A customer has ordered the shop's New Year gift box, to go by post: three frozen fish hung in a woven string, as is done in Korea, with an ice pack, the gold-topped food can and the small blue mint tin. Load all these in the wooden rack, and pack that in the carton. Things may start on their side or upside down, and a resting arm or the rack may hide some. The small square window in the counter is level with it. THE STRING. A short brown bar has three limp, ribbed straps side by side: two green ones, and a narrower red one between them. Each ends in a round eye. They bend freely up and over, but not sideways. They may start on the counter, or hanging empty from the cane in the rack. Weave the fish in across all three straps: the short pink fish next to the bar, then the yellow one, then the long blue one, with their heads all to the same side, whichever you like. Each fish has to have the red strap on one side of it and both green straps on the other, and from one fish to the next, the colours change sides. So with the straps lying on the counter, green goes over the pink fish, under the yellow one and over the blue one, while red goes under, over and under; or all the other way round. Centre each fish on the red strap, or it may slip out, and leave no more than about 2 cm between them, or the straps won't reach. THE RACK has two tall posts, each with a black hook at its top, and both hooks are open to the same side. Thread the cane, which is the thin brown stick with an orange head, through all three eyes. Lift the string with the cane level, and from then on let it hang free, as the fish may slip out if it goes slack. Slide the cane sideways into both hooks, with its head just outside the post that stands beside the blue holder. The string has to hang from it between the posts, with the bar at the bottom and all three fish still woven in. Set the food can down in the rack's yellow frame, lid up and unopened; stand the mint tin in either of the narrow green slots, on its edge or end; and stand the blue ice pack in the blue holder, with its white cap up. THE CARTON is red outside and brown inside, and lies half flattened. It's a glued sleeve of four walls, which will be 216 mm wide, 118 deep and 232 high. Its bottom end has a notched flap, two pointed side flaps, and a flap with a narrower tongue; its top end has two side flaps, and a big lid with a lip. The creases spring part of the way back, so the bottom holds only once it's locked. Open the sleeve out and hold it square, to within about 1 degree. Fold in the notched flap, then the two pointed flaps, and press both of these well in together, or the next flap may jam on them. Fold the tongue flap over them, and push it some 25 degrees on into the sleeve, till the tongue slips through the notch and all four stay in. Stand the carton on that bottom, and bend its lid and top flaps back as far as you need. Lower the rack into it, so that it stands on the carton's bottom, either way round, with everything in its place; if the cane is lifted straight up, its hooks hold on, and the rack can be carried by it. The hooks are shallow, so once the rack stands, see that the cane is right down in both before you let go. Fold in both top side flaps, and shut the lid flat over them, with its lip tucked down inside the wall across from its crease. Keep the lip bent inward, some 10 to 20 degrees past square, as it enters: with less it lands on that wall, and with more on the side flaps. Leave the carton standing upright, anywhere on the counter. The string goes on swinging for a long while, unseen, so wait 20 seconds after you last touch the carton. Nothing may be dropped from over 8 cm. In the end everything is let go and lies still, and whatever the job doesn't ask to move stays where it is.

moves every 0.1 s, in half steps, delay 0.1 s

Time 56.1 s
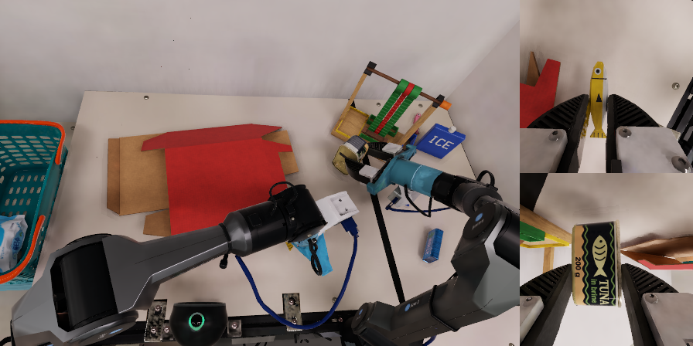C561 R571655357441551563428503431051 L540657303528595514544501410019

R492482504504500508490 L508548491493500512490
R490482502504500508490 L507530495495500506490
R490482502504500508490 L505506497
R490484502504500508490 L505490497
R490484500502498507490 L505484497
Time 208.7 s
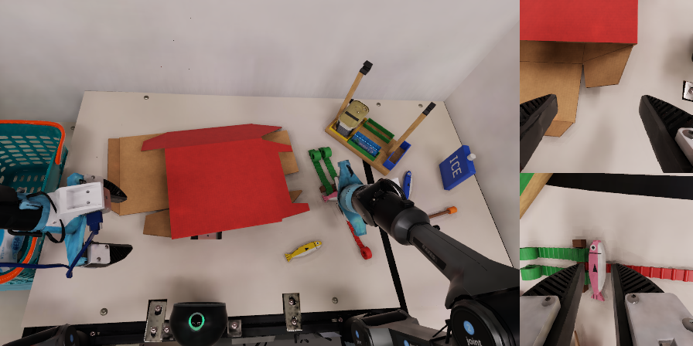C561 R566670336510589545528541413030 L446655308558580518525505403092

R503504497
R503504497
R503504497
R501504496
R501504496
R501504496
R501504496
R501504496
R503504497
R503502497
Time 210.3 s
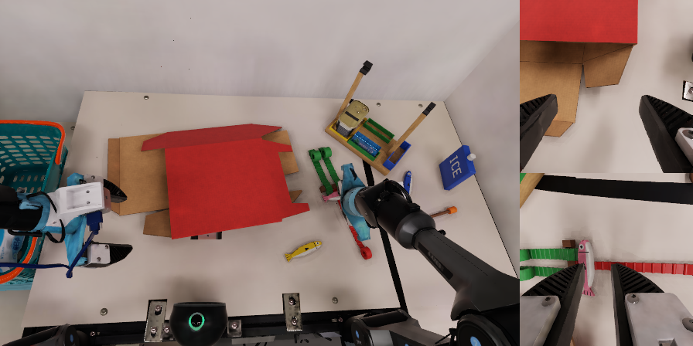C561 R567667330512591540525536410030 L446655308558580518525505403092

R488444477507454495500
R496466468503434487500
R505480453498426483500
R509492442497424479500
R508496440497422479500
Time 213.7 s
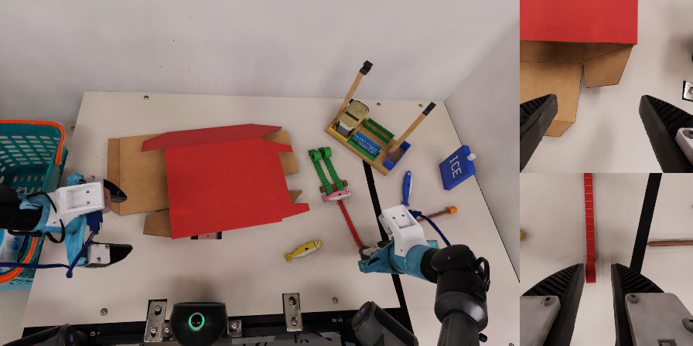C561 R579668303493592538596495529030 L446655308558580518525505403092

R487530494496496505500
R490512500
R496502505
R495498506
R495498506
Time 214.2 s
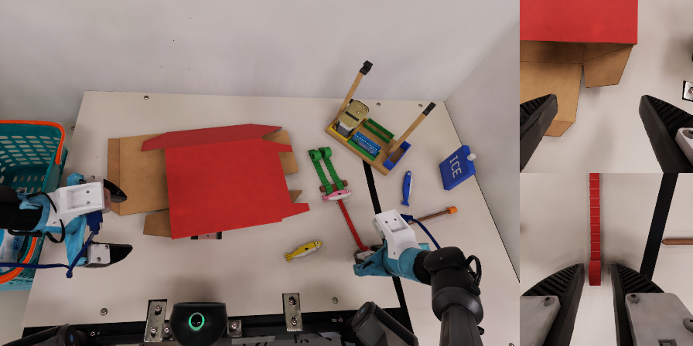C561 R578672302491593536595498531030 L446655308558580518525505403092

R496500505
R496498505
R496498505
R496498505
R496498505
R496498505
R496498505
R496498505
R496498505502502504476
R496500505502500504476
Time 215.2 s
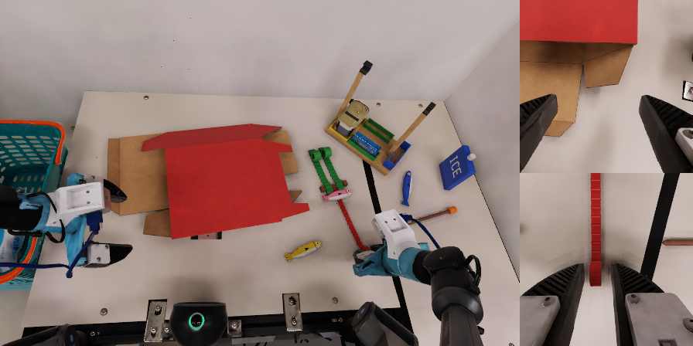C561 R578672302490593536595498532025 L446655308558580518525505403092

R497500503500500503487
R499500502500500500495
R499500502500500500495
R500500500500500500495
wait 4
R491488492493496502490
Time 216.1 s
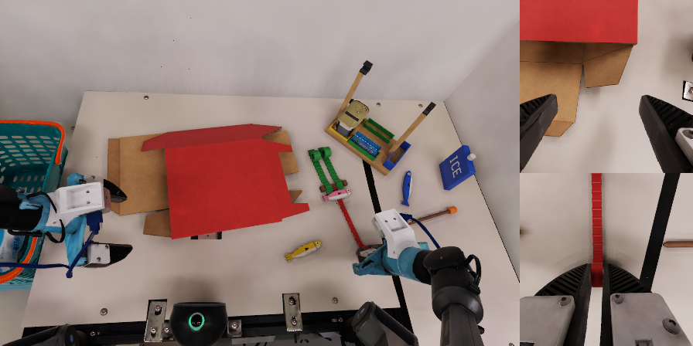C561 R577672303490593536595498531012 L446655308558580518525505403092

R483478483487492503490
R484446497487494500490
R484420513487496497490
R485402547494500495490
R485400571499504494490
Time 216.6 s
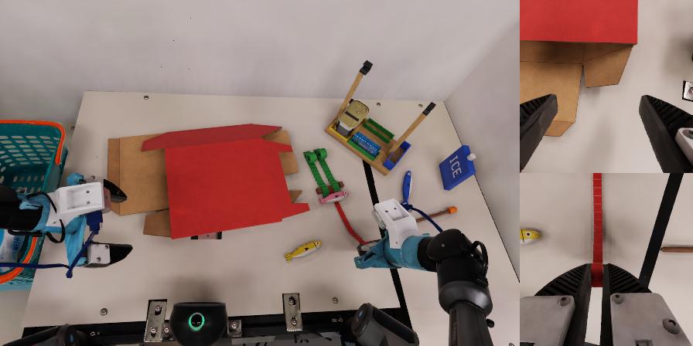C561 R575664304489595530594500534012 L446655308558580518525505403092

R479412591501506496490
R476424605500508497490
R472442615500508497490
R473456620500506497490
R472478622498504496490
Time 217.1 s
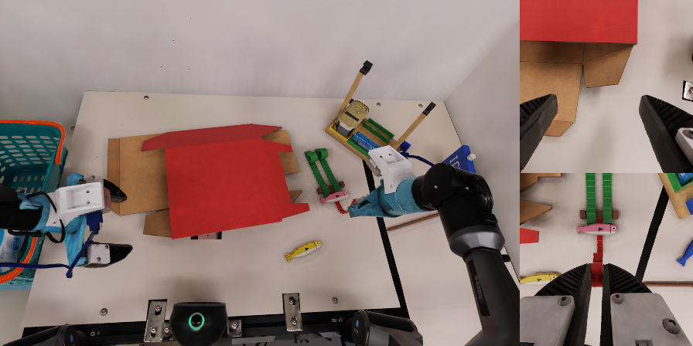C561 R568648324491595529594499533012 L446655308558580518525505403092

R470496624497504495490
R471528616495504496490
R472548612495504496490
R478568593495502496490
R482578578497502495490
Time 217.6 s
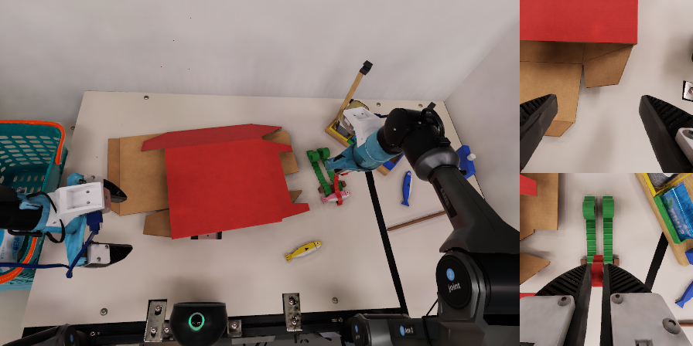C561 R562654347492597523595500532012 L446655308558580518525505403092

R489572554497502495490
R495564537495502496490
R498544522497500497490
R500532513497500497490
R501512511
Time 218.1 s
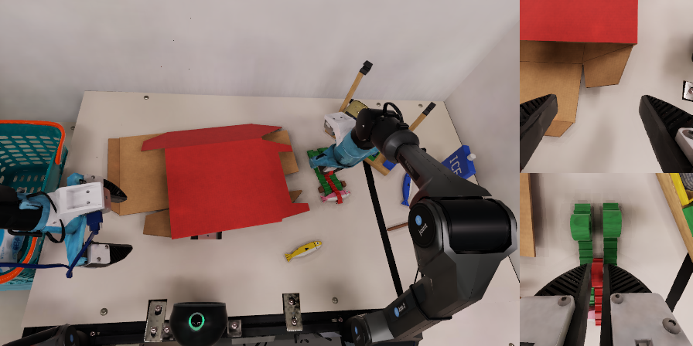C561 R559669354494599516595500531012 L446655308558580518525505403092

R501504508
R503504503
R504502501
R504500501
R504500501
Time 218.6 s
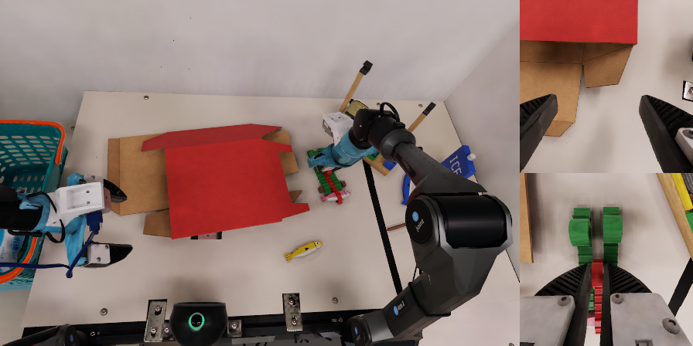C561 R559670355494598516595500531012 L446655308558580518525505403092

R504500501
R504500501
R504500501
R504500501
R504500501
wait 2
R500498500500500500515
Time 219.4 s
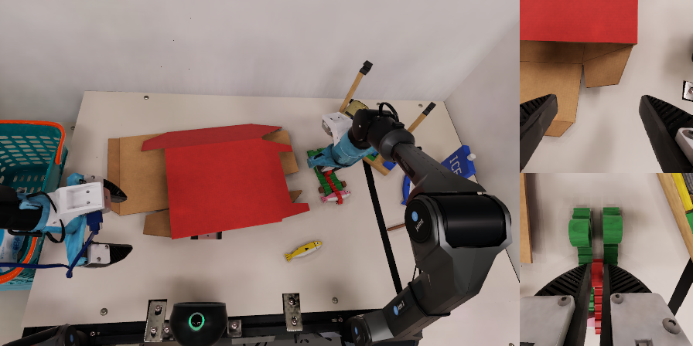C561 R559671355495599516595499531012 L446655308558580518525505403092

R500498500500500500515
R499496502500500500511
hold
R499496502
R499496502
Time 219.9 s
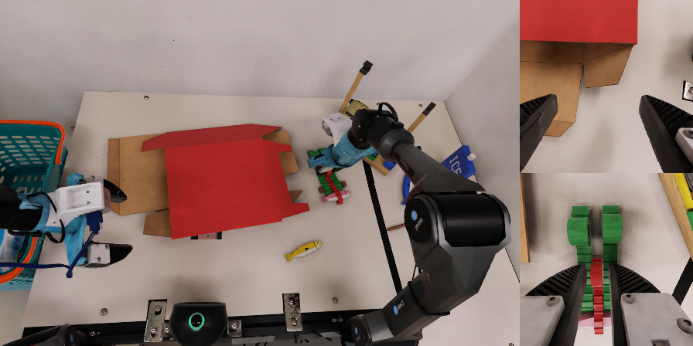C561 R559671355496599516595499531025 L446655308558580518525505403092

R499496502
R497496503
R497496503
R497496503
R497494503
R497494503
R499496502
R499496502
R499496502
R499496502
R499496502
R499496502
R499496502
R497496500
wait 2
R499488492497500500500
R500478482492500501500
R499450486
R497426497
R489424535510502503539
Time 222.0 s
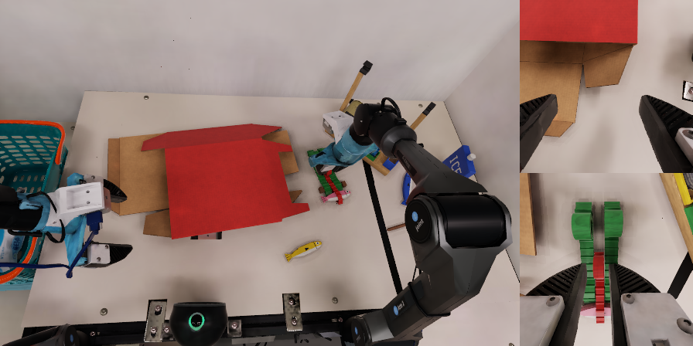C561 R559668354496599512595500532025 L446655308558580518525505403092

R482436566519502505539
R478468580520502504525
R476496576516500503507
R479514553507500504500
R485518534
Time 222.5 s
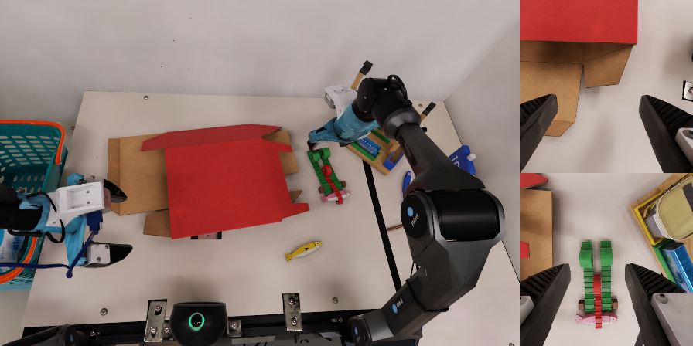C561 R557658366495598521595498531064 L446655308558580518525505403092

R491510521
R491504511
R492500509
R491500508
R492500506
R492500506
R494500508
R494500508
R494500508
R492502506
R493502505
R493502505
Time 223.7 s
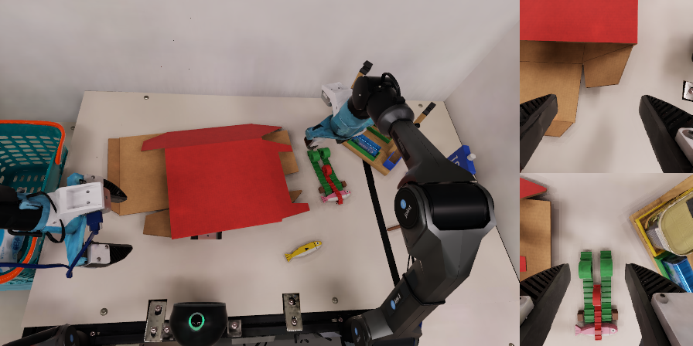C561 R556659369494597522595499531064 L446655308558580518525505403092

R496502505
R495502503
R495502503
R495502503
R495502503
R495502503
R497502503
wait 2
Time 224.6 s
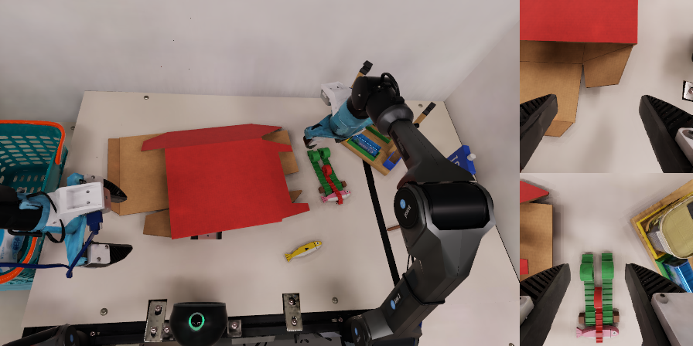C561 R555659369494597523595499531064 L446655308558580518525505403092

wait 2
R499512507504500501500
R499524514507500501500
R496546507506500499500
R498564496
R498562483496498499500
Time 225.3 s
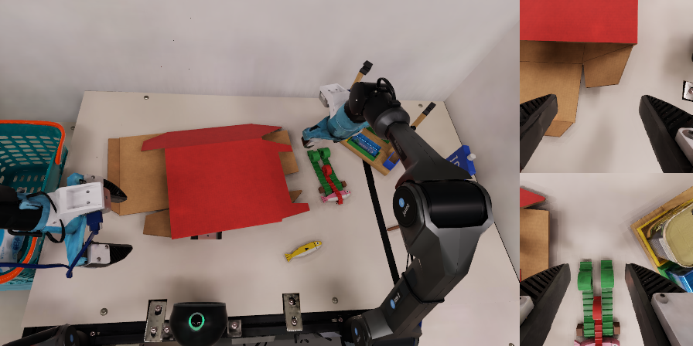C561 R555664371493596526595498530064 L446655308558580518525505403092

R501552477493498499500
R501530483493498499500
R500514490
R499504494
R501502496
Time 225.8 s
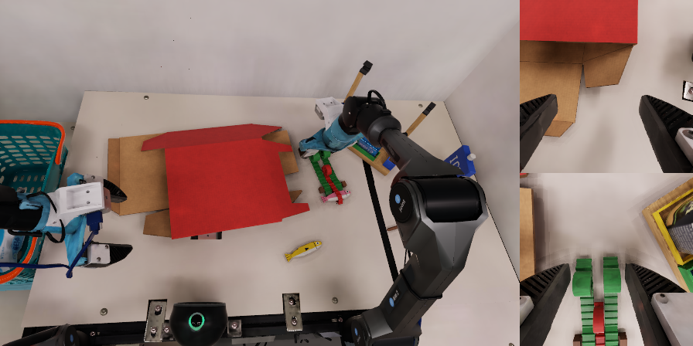C561 R555671369493597523595499530064 L446655308558580518525505403092

R501502496
R501502496
R501502496
R499502494
R501502496
R501502496
R501502496
R501502496
R501502496
R501502496500500500476
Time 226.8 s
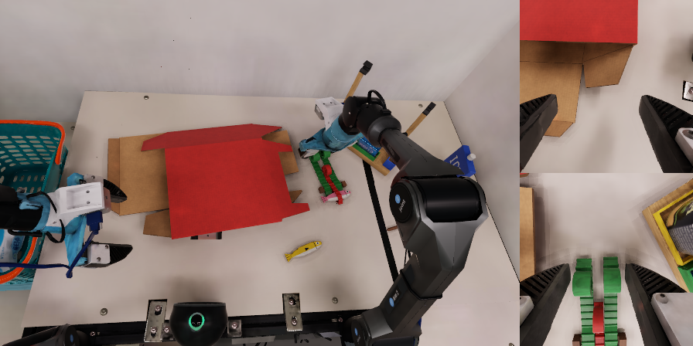C561 R555671369493597523595499531064 L446655308558580518525505403092

R499502494500500500476
R500502497500500500486
R500500497500500500491
R501500498500500500491
R501500498500500500491
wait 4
R499486489497500500490
R501474480
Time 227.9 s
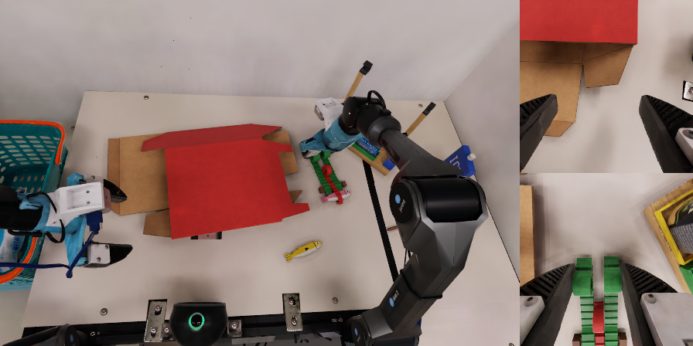C561 R555672368493597523595499531050 L446655308558580518525505403092

R504438464
R507406457500500503490
R513390446505500504490
R518388437509502505490
R526402425512502505490
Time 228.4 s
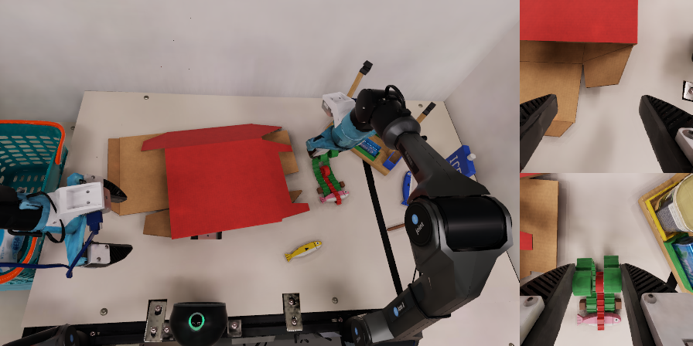C561 R556657360492597523595500532050 L446655308558580518525505403092

R528416416512502505490
R532436405512502505490
R533452397510502503490
R535478392509502505490
R535498392507502504490
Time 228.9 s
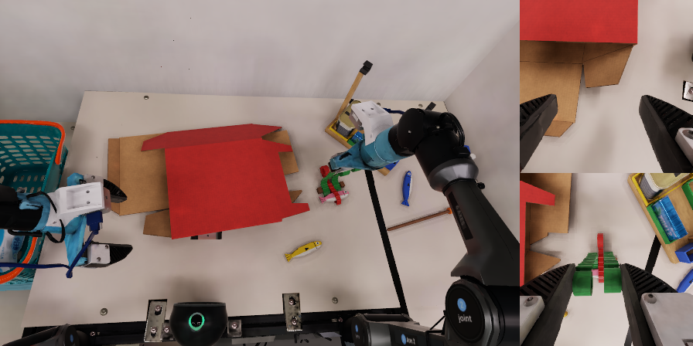C561 R562643341490595531595500532050 L446655308558580518525505403092

R536522397509502502490
R535536407510502500490
R535554423511502499490
R536566434511504499490
R535574448513504497490
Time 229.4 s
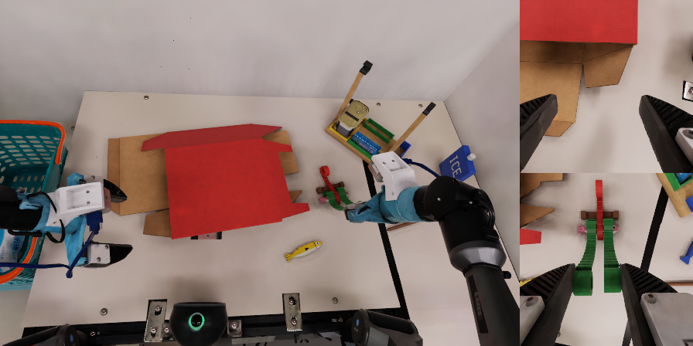C561 R569651319488593534595501531050 L446655308558580518525505403092

R533576460511504496490
R526570475509502495490
R521562484507502495490
R513548487503498497490
R506540484497496500490
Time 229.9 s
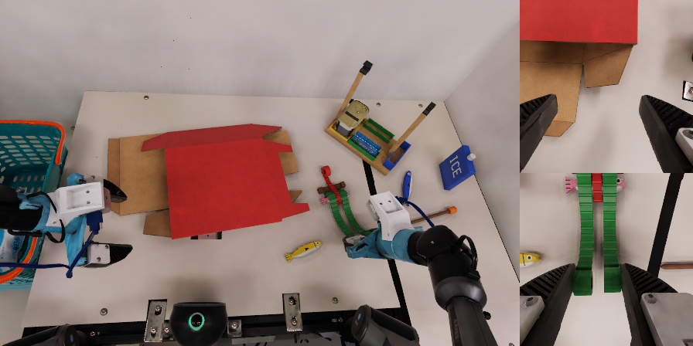C561 R573667309489592537595499531050 L446655308558580518525505403092

R505524491
R503512497
R503504500
hold
hold
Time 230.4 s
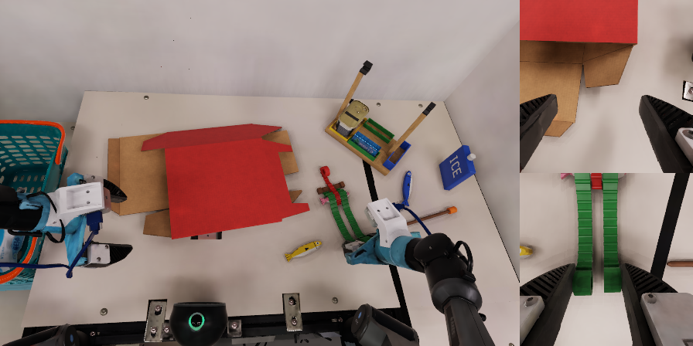C561 R574671308489592537595499532050 L446655308558580518525505403092

hold
R500502500498502499515
R500502500498502499515
R502500501500502500510
hold
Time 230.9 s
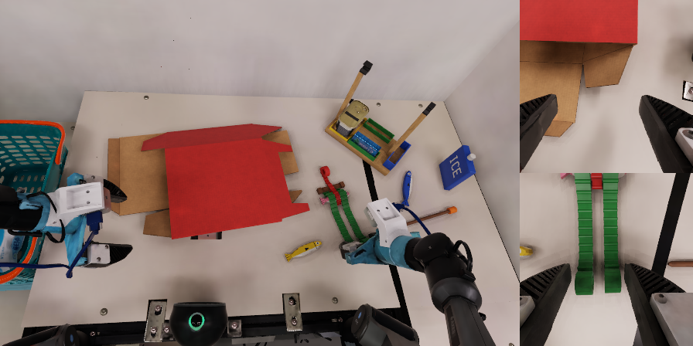C561 R573671308489592537595499532063 L446655308558580518525505403092

hold
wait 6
R495488488494498501500
R489476475489494504500
R488454477486498504500
R487434484490502502500
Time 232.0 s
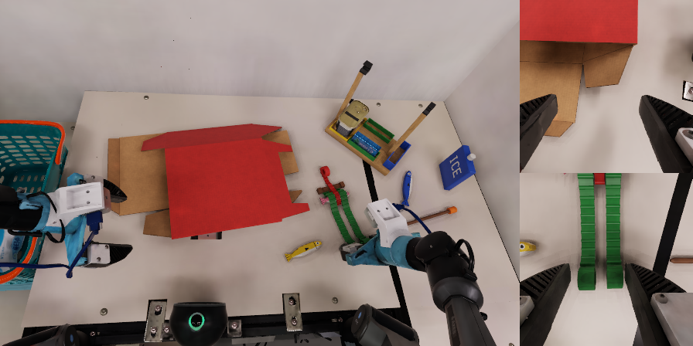C561 R573671306488593534595500533063 L446655308558580518525505403092

R480442496485530509471
R469460500480554515471
R459478500472572518483
R451488496469578519500
R447492495467580514500
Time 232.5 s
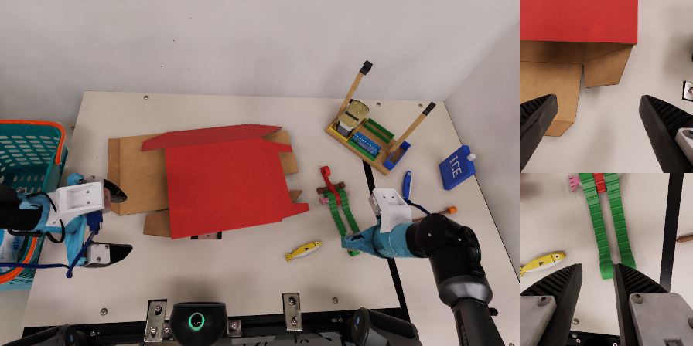C561 R567661305487596524599513505035 L446655308558580518525505403092

R445496491467582509500
R445494491469584503500
R442494491470586499500
R442496491474588494500
R441494493478590489500
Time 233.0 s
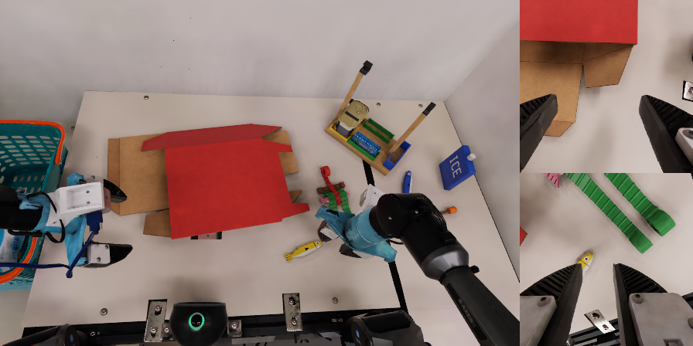C561 R554662303490599508584512447035 L446655308558580518525505403092

R444494493483584489500
R447494495487578487500
R460494495493556489500
R471496497496540492500
R487496497498520496500
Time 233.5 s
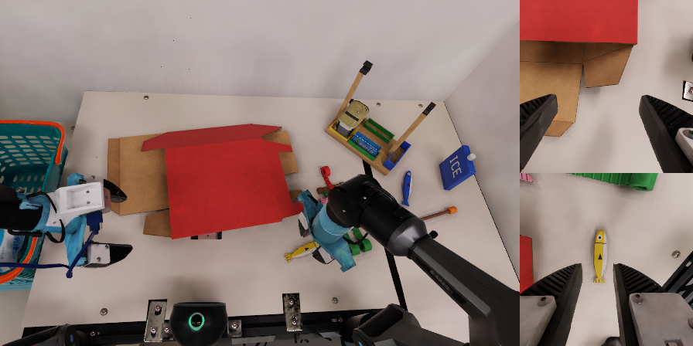C561 R542662302498600501546501411035 L446655308558580518525505403092

R496496499498510496500
R501494498
R501494498
R504494498
R503494500
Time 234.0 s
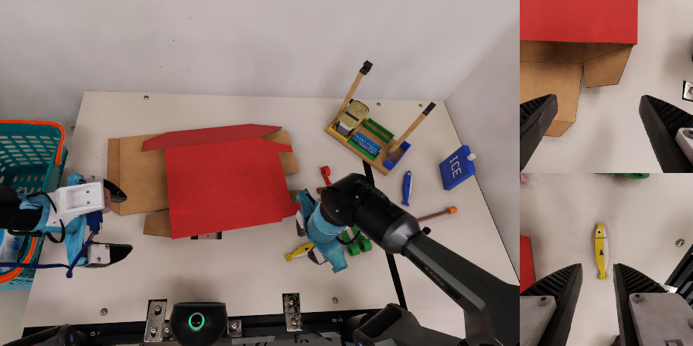C561 R541662302499600500540500408035 L446655308558580518525505403092

R503494500
R503494500
R504496498
R504496498
R503496500
R503496500
R503496500
R496512507504500501500
R490528518510500503500
R491550514507500504500
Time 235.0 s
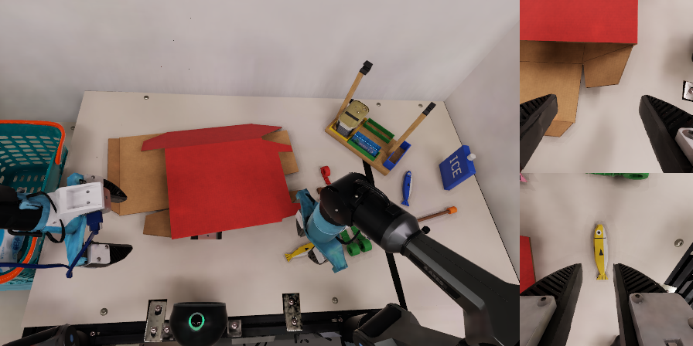C561 R541662302499600500540501408035 L446655308558580518525505403092

R494562508
R505556491498498496500
R512546482492498494500
R510526485494500495500
R508514491
